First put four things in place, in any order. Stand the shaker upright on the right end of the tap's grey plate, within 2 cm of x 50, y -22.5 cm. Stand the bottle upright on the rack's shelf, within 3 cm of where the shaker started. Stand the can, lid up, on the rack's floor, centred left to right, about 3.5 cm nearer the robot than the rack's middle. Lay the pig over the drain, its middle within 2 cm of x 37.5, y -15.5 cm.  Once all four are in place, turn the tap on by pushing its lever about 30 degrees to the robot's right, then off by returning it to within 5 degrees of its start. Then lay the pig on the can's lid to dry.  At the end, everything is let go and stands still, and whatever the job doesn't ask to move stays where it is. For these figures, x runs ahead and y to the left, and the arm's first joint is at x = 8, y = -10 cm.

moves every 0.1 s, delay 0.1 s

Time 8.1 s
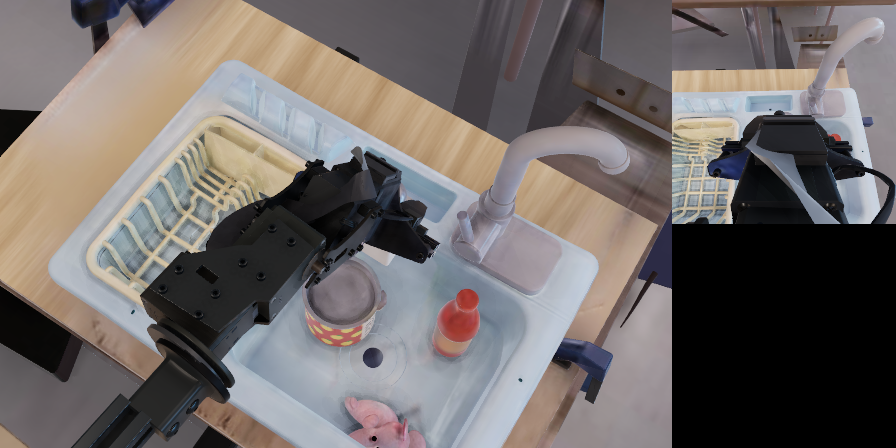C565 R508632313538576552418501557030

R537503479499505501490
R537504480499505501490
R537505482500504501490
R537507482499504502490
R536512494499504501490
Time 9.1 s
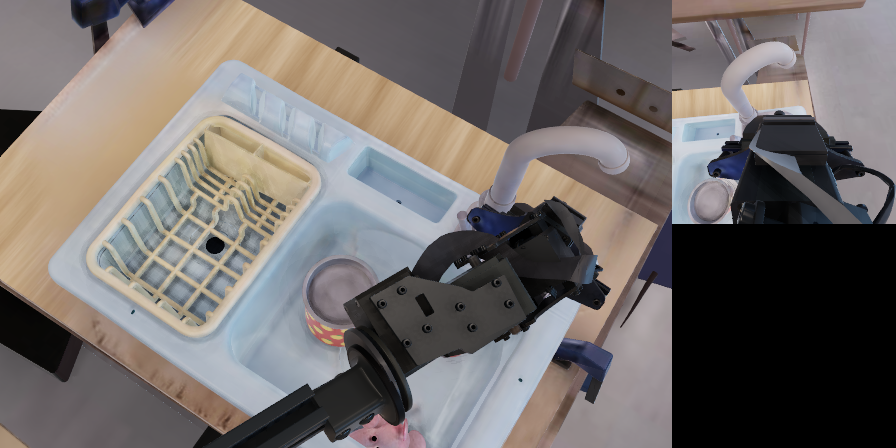C565 R535636309540576551422499563030

R507519513
R507519512
R507516510
R504514506
R503513503
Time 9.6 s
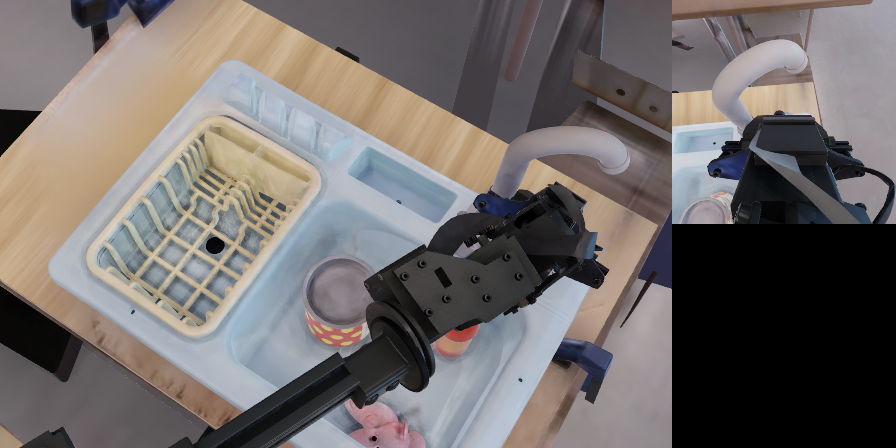C565 R537642314540576551422499562030

R502513503
R501514502
R501515501
R501515502
R501513502
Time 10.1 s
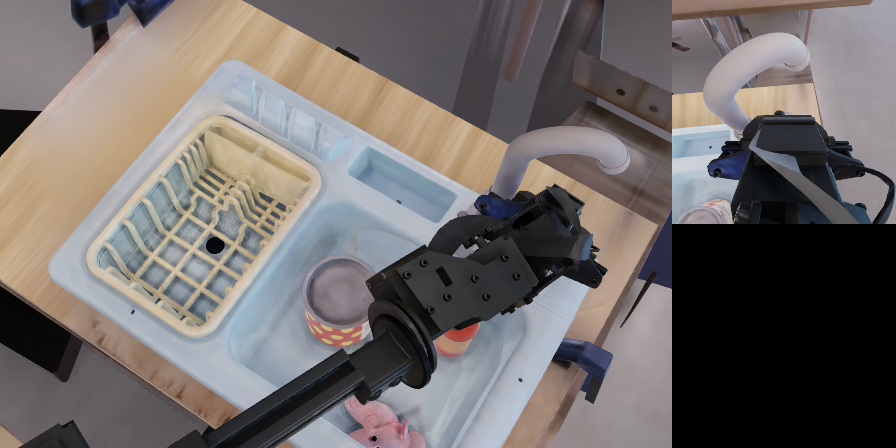C565 R538645315541575551422500563030

R500511501
R501507500
R501506500
R501506500
R501506500
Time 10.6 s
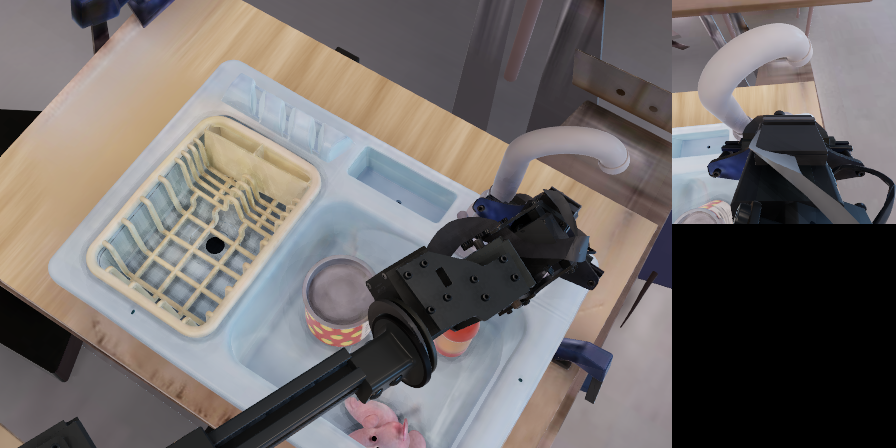C565 R538647315541575551422500563030

R501505500
R501503500
R500502500
R500502500
hold
R500501500499499501514
R500501500499500501511
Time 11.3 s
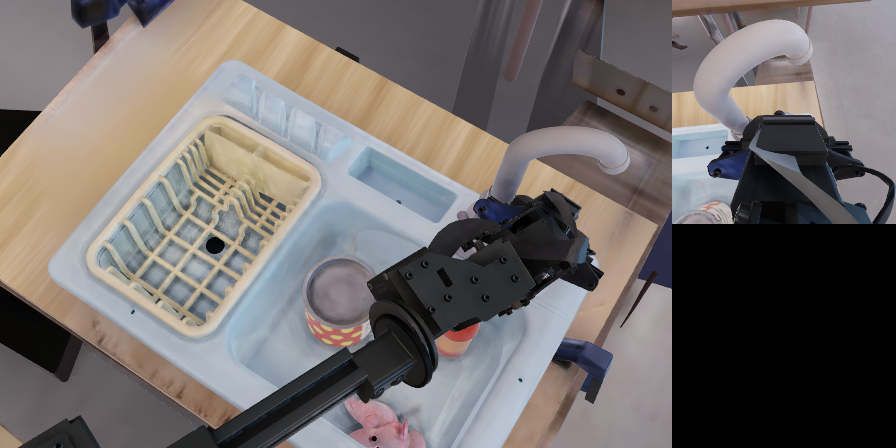C565 R538647315541575551423500563030

R500502500499500500508
hold
R499497500
R499498500
R500488496
R500477492501501499500
R496475487499501500500
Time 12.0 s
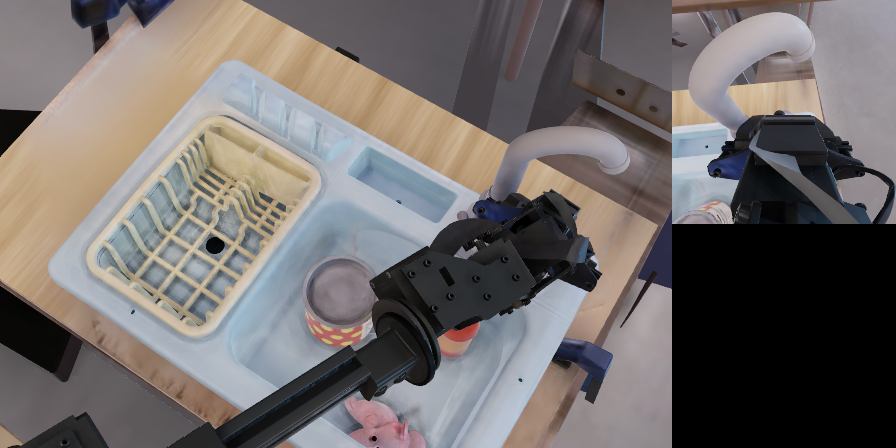C565 R538648315540577550422499563039

R491474483497501501500
R484481484492498504500
R481489486489496507500
R482495487488496508500
R484498485488497508500
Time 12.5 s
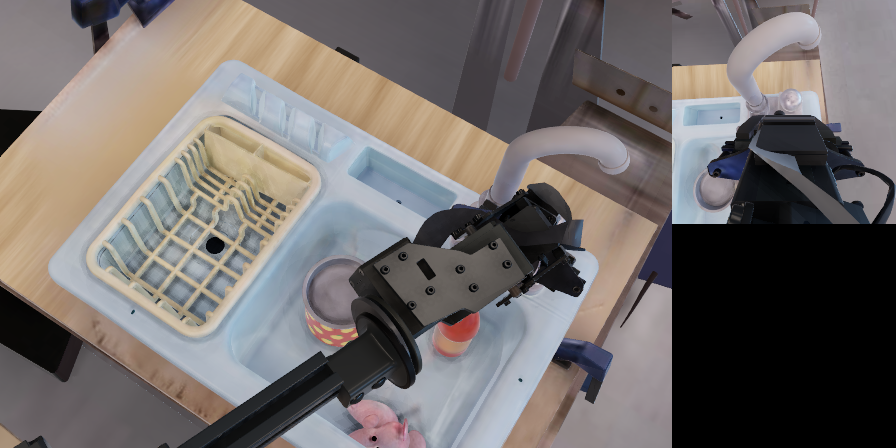C565 R531642309530586541419500559039

R485501487490497506500
R487503490493497503500
R489503491495497502500
R490504491495498503500
R493502493497499502500
